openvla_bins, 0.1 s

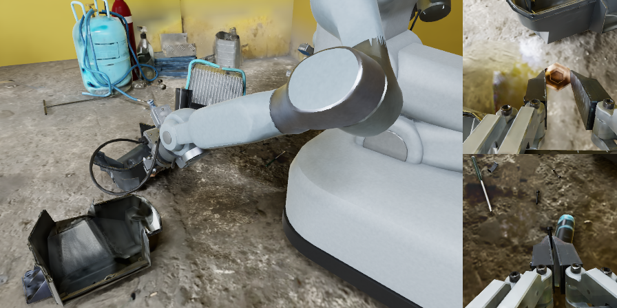R 218 -177 1384, -46 87 18, -54 -43 72, 4. L -214 48 957, -42 32 85, 79 -33 52, 23. Camera 690, 0 -85 -52

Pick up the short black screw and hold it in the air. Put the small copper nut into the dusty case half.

115 135 111 128 120 123 0 117 135 108 125 128 126 0
